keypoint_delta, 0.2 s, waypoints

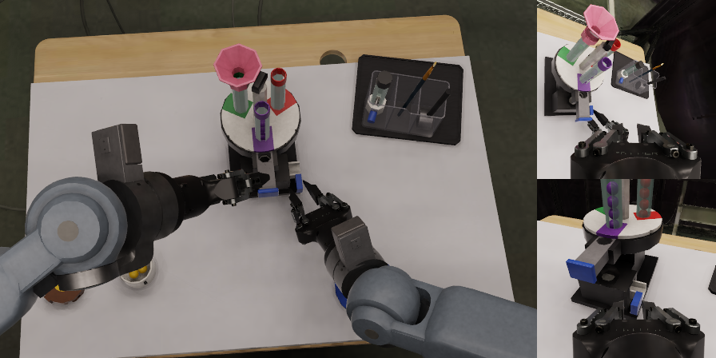R 49 1104 356, -35 58 74, 90 0 43, 24. L -14 865 292, 58 71 40, 79 -61 -6, 20. Camera 1147, 0 95 32, 100 0 0

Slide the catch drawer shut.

R496499501496500498504500502 L500500500504497500496503500
